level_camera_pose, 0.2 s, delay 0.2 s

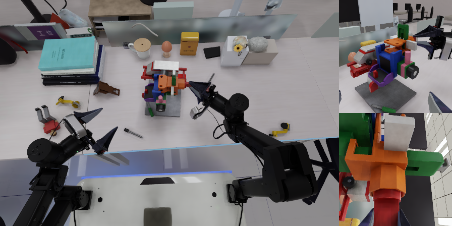R 91 577 360, -80 -4 59, -1 -100 -8, 24. L -199 543 204, 74 0 67, 67 1 -74, 86. Camera 793, 1 92 39, 100 -1 0
R523644340420496559499400492024 L450636301574500567567501426086

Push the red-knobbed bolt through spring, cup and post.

R520644339418501558500400501000
